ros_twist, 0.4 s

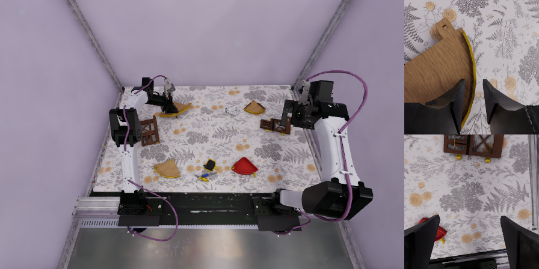R 302 -361 233, 56 -11 -82, -19 -98 0, 83. L 514 178 73, 19 -85 -49, -90 -36 26, 25. Camera -121 10 858, 51 2 -86, 1 -100 -2

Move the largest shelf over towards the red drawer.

right_twist: {linear: {x: 0.000, y: 0.000, z: 0.000}, angular: {x: 0.00, y: 0.00, z: 0.00}}
right_gripper: {position: 0.083}
left_twist: {linear: {x: -0.004, y: -0.007, z: -0.012}, angular: {x: -0.01, y: 0.01, z: -0.01}}
left_gripper: {position: 0.024}
